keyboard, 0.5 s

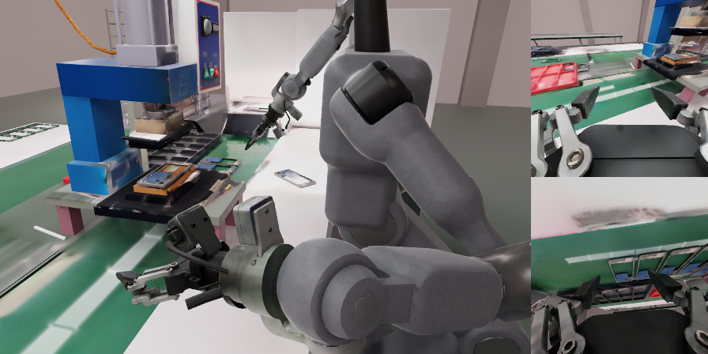R -61 431 1423, -57 81 13, -24 -1 -97, 87. L -169 308 448, -79 27 55, 57 2 82, 88. Camera 511, 0 37 93, 100 -1 0

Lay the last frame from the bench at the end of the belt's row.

R> d46 f3 s39 k3 e5 l1
